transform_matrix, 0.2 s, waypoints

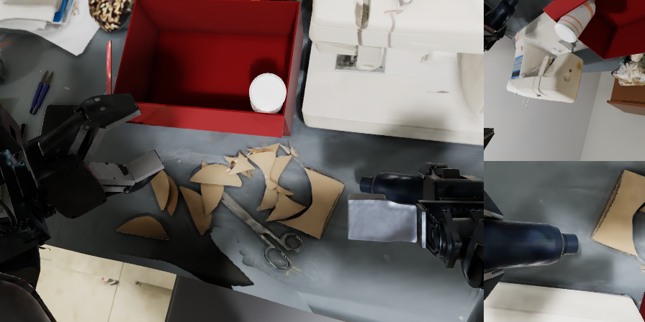R 306 -304 90, 34 7 -94, 93 14 35, 50. L 276 31 310, 68 -68 -27, 37 0 93, 90. Camera 182 -169 713, 19 22 -96, 21 -96 -18
right matrix: -0.161 0.925 0.343 0.306 0.987 0.144 0.073 -0.304 0.018 0.351 -0.936 0.090; gripper: 0.050
left matrix: 0.637 0.371 0.676 0.276 0.729 -0.005 -0.685 0.031 -0.251 0.929 -0.273 0.310; gripper: 0.090

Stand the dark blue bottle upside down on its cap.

right matrix: -0.342 0.844 0.414 0.313 0.915 0.399 -0.057 -0.299 -0.213 0.359 -0.909 0.100; gripper: 0.037
left matrix: 0.638 0.371 0.675 0.276 0.728 -0.005 -0.686 0.031 -0.251 0.929 -0.273 0.310
